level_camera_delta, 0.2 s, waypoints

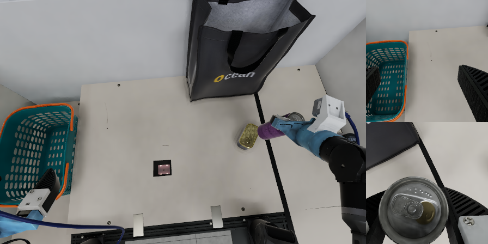R 299 516 180, 2 81 59, 94 19 -29, 56. L -328 387 21, -7 60 80, 100 5 6, 96. Camera 880, -1 94 34, 100 1 0

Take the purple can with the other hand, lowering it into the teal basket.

R327461525502487560494 L594514564495571530500
